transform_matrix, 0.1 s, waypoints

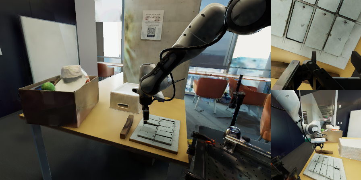R 642 -137 125, -3 -5 -100, -50 87 -3, 66. Camera 352 525 559, 46 -83 -32, -86 -50 5
matrix: -0.867 -0.498 -0.027 0.642 -0.496 0.867 -0.050 -0.137 0.048 -0.030 -0.998 0.125; gripper: 0.066

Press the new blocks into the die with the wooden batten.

matrix: -0.419 -0.906 -0.052 0.702 -0.850 0.412 -0.330 -0.157 0.320 -0.094 -0.943 0.153; gripper: 0.068
